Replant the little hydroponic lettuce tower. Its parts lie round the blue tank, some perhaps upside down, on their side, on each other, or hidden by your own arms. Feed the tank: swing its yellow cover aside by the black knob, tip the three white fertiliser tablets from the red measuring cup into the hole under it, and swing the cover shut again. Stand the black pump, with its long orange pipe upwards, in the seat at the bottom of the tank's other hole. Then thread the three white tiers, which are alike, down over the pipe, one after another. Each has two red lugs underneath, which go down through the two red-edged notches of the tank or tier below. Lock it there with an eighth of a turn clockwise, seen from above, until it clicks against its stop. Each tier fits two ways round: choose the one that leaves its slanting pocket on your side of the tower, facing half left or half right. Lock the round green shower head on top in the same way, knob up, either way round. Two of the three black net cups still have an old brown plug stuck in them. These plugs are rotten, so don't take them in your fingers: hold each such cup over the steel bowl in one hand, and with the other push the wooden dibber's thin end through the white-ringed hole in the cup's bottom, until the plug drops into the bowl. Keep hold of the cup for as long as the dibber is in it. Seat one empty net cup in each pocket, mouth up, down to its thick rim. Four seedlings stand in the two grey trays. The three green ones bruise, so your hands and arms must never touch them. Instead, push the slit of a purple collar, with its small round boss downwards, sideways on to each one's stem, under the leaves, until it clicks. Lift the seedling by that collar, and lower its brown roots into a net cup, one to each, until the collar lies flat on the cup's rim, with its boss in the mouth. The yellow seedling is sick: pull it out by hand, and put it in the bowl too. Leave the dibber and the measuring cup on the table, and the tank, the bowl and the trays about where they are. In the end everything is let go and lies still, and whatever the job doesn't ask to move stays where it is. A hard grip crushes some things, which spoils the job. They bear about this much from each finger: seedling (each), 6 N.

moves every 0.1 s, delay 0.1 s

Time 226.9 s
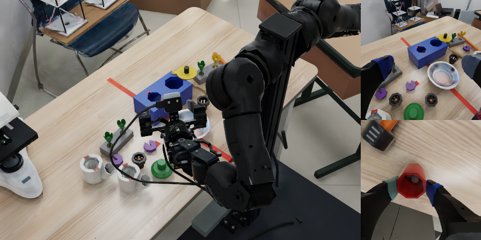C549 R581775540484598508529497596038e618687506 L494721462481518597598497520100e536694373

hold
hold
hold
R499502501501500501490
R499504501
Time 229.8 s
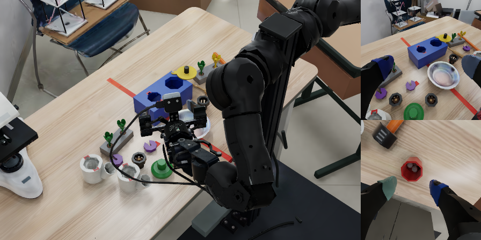C549 R581766541482598509529497596049e621678508 L494721462481518597598497520100e536694373

hold
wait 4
R500501498505504505500
R501501496509509510500
R504502491509510511500
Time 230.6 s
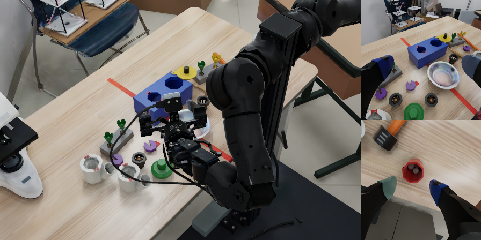C549 R581767540478597514534494594049e622677507 L494721462481518597598497520100e536694373

R505502491510510511500
R504502491510511512508
R505503491509511512508
R504502492509511513505
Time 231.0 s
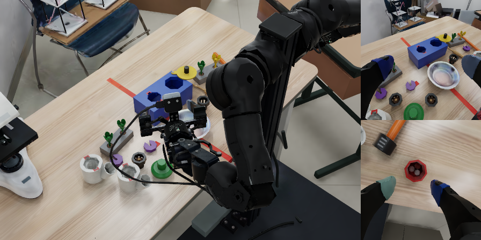C549 R581768538466588532548487587054e627676499 L494721462481518597598497520100e536694373

R504502491509511512500
R505502492509511512500
R505502493510511512500
R506504493510512512500
